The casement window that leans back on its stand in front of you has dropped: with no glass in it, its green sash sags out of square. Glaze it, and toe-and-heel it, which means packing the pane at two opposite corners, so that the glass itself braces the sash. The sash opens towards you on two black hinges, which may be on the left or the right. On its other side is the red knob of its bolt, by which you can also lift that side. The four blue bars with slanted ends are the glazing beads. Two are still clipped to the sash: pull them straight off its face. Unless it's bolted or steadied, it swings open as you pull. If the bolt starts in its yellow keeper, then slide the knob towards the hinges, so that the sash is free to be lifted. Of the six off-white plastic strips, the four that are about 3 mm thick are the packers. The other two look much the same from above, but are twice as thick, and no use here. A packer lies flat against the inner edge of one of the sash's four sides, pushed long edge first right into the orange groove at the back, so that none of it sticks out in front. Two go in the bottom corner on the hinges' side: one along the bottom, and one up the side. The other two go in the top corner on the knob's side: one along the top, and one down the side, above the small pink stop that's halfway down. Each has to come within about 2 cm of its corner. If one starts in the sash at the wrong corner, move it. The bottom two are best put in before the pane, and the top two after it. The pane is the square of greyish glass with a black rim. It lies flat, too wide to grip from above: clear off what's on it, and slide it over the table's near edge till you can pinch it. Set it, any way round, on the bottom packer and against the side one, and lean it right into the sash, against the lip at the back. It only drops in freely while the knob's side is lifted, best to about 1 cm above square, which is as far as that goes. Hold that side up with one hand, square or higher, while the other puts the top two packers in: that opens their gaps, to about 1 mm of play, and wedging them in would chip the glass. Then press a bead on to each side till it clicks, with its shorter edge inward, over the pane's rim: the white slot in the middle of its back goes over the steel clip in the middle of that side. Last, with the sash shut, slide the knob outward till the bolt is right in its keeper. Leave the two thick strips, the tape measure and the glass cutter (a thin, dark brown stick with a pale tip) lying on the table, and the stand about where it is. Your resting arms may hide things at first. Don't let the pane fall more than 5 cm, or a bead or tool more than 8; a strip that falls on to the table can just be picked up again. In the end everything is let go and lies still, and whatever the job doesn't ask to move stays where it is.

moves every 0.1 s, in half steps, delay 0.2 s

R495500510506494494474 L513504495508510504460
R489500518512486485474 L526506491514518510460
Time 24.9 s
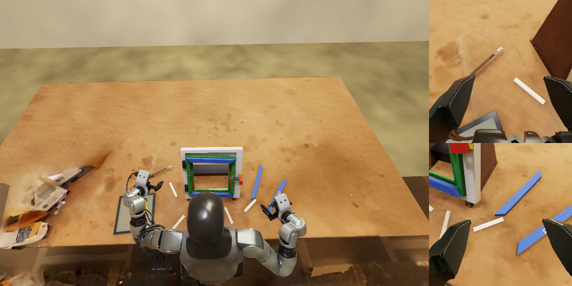C556 R564722316464560571591507540082e566717254 L427726345531559574594495466082e425721281

R479498532521476476486 L549506481527532518473
R472496541529468467500 L564500476536540524492
R463492546538462462500e494504494 L579498466543548527500
R457490547541456459500e497500491 L586494462546550531500
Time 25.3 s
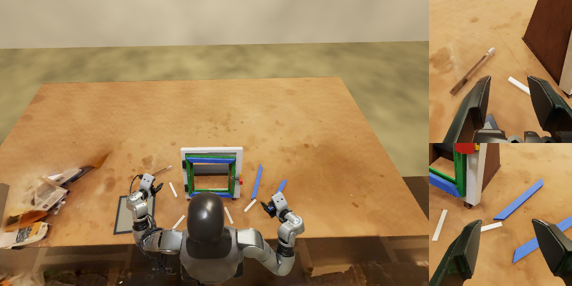C556 R561722320461557573586493551057e565719254 L435729342539554575587505451042e428725274

R447484542544452462500 L591492456549548532500
R443478538547450463500 L594492453547548533500
R444478528547452465500 L601494450546548531500
R446480521545452465500 L608496450546548531500
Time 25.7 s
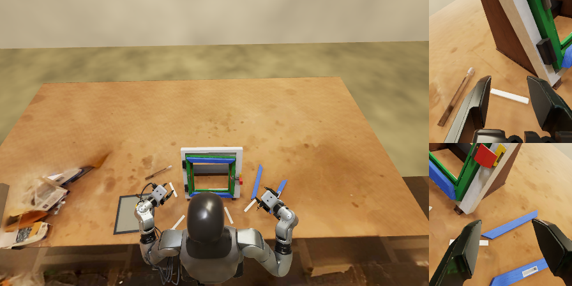C556 R554721327455549575568465564057e564720254 L448730335551543574570529435042e435731263

R445480512544450468500e502506518 L621502452549548532500
R444482509543446471500e508502525 L635508456550550534500
R441486506543444472500 L640518465546548535500
R438490504542442475500 L639524474543544534500
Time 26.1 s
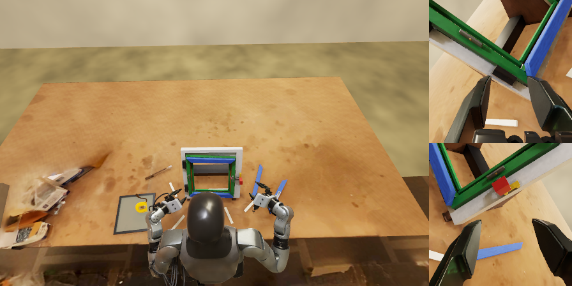C556 R546717331442539572539436566057e563722258 L466730328564534569543559431042e443732254

R442500503536446477500 L625530483536536530500
R447506505531452481500 L611534490528528526500
R463514517520464491500e514492546 L588528493522520520500
R480520528510474499500e514488548 L573524492516516516500
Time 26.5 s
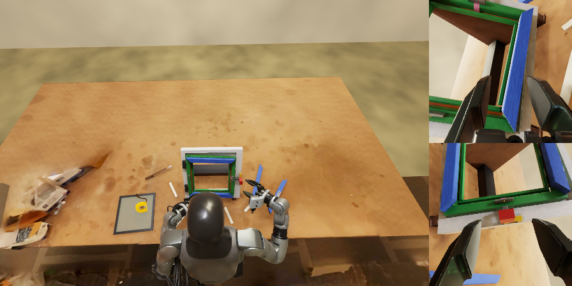C556 R535716333424532557505416554057e564723267 L489736325572533561510582443042e449734253

R491524537504480505500 L546512493510510509500
R495522540503482509500 L525504493503506503500
R498514524500488506500 L513498494
R498506507499494503500 L509496495
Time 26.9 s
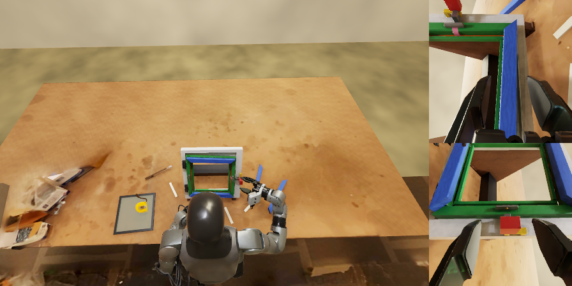C556 R533720338418530549499414551057e565722274 L497739325573536559499586449042e452736255

R497496497 L509494495
R496490499 L509494495
R496488499 L508496493
R496488499 L509494495
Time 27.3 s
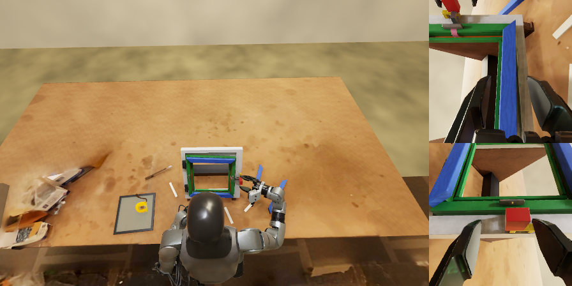C556 R533722340416530546499415553057e565722278 L497739325573536558498586449042e452736255

R496488499 L509494495
R496488499 L509494495
R496488499 L508494493
R498490501 L509494495
R498492501 L509494495
R498492501 L509494495
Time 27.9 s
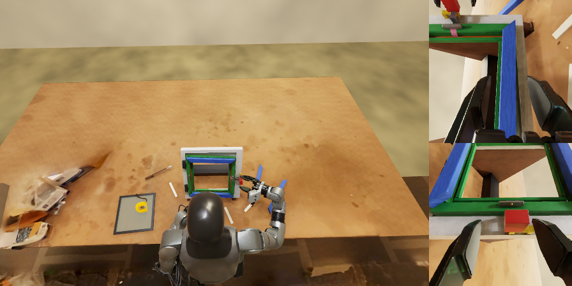C556 R533722340416530546498415552057e565722278 L497739325573536558498586449042e452736255

R498492501 L509494495
R498492501 L508494493
R498492501 L507496496
R498492501 L503496497
R498492501 L504498499
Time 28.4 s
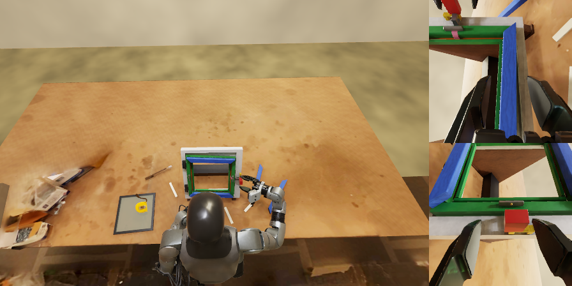C556 R533722340416530546498415552057e565722278 L498739324573535558499586449042e452736255

R498494501 L502498499
R498496501
R500496500
hold
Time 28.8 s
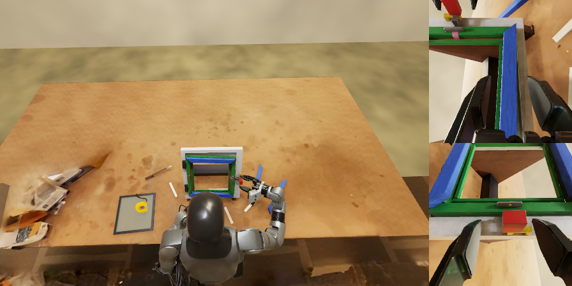C556 R533721340416529545499414552057e565722278 L498739324574535558499586449042e452736255

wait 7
R499496503503500501460
R497492503503500503460
R499494503503500503460
R498498501501500502477
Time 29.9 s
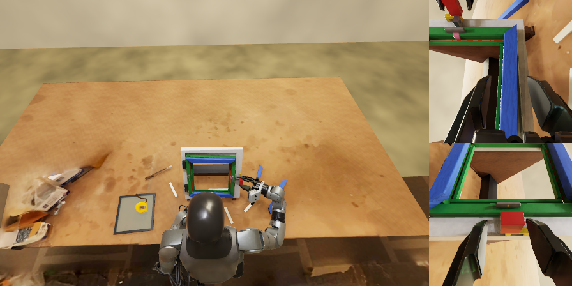C556 R533720341415528545499414550023e565722279 L498739324574535558500586449042e452736255

R500500500501500502479
R500500500501500502479
R499494503501500502479
R500488506
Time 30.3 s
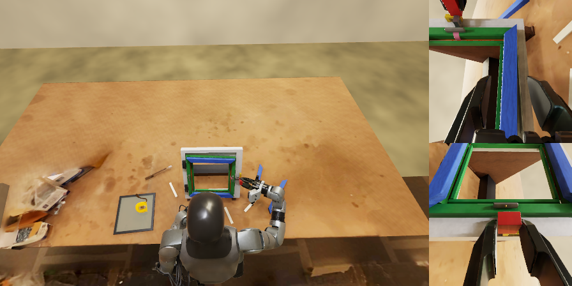C556 R533720341415527546499413550022e565722279 L498739324574535558500586449042e452736255

R499484509e514484504
R499480511e515482506
R505486509
R510492505
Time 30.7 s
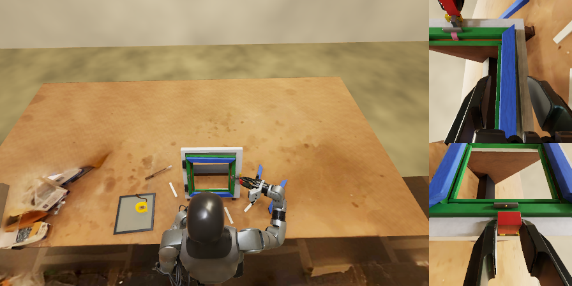C556 R533719342415528545499414550022e566721280 L498739324574535558500586449042e452736255

R514494504
R516494505
R518494504
R518496504
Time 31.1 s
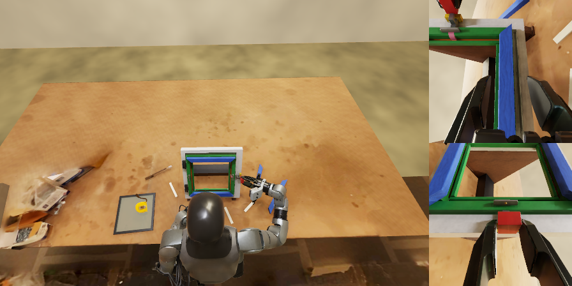C556 R535718342415527545499414550022e567719280 L498739324574535558500586449042e452736255

R513500502
R508504499e508492493
R509502501e509490490
R509500501
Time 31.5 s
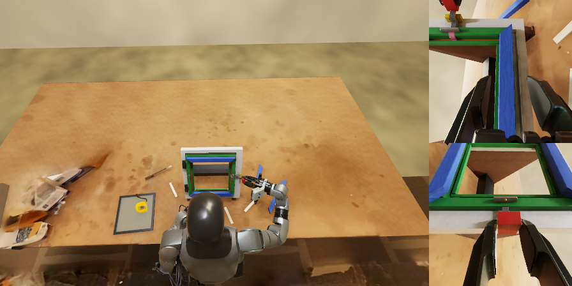C556 R536718342414527544499413550022e568718281 L498739324574535558500586449042e452736255

R509500501
R510500503
R510500503
R509500501
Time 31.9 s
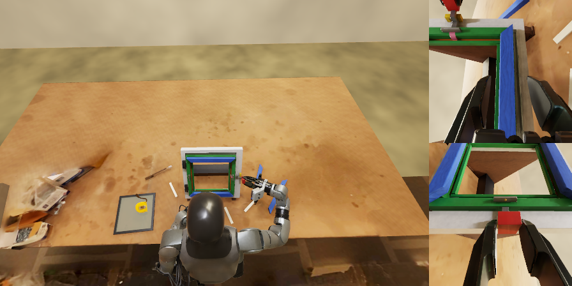C556 R536719342414526544499413550022e569718280 L498739324574535558500586449042e452736255

R509500501
R509500501
R510500503
R510500503
R510500503
R509500501
R509500501
R504500501500504500524 L500506513
R500502500500504500524 L500510525
R504496486497504499519 L500516530
R508488474 L496520527
R512478466 L496520525
R511472464 L496518525
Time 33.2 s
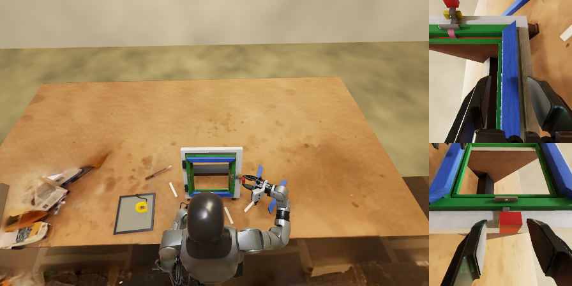C556 R536719340415527545499414551044e569717278 L499740328575534557500586449042e452737259

R507480478 L497512516
R503488490 L496508508
R502494499 L497504503
L497502503
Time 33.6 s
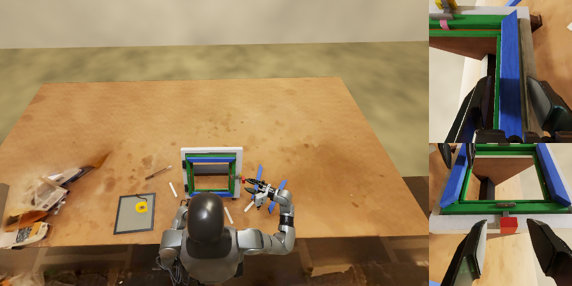C556 R538715335415527545500414551044e571715273 L499742331574534557500586448042e452738262

L497502503
L497500503
L497500503
L497500503
L496500501
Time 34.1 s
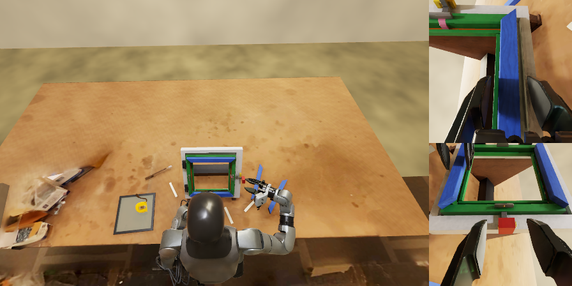C556 R538715335415527546500413550044e571715273 L499743331574535557500585448042e452738262

L496500501
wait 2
L498500501500500500460
L498500501500500500460
L498500501500500500474
L498504501499500503479
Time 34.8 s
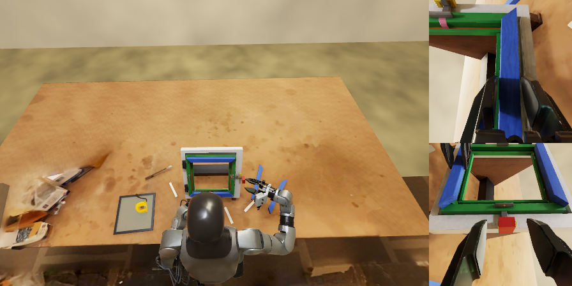C556 R538715335415527546500414550044e571715272 L499742331574534558500586449024e452738262

L500504500499500503479
L500504500501500502479
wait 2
L500500494
L500496487
L500492481
L499488479
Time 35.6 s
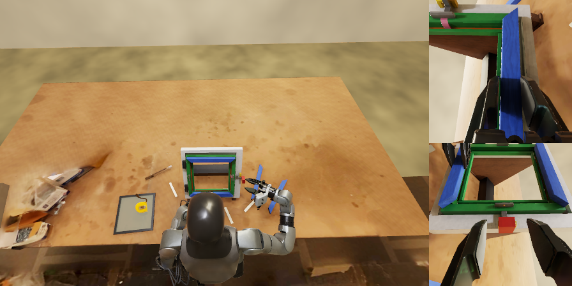C556 R538715335415527546500414550044e571715272 L499742331574534558501586449022e452738261

L500484475
L502478470
L504482480
L503490490
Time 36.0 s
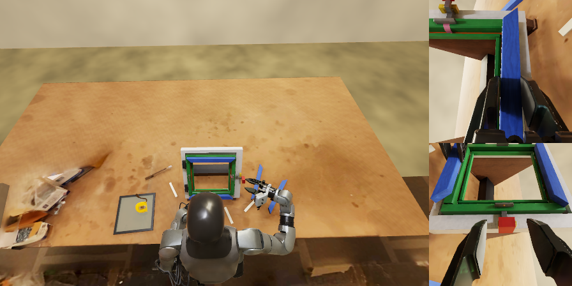C556 R538715335415527546500414550044e571715272 L498740326574535558500586448022e452737258

L502496499
hold
hold
R486488496500498500496 L485494493496494489490
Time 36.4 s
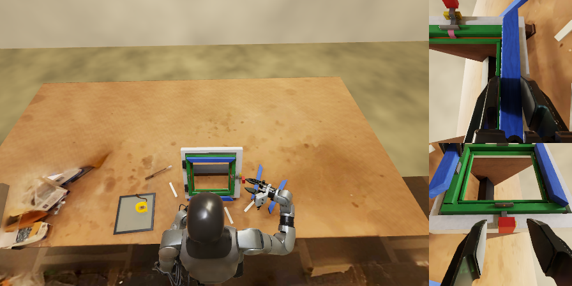C556 R538715335415527546500414550044e572715272 L498739325574535558499586449022e451735255

R471476495500494500500 L465492484492490477490
R442456497500492500500 L437480477489480462490
R420444500500492500500 L420470477488474453490
R403444514499496498500 L404462478484468446490
R400452528499502496500 L394456479482466443490
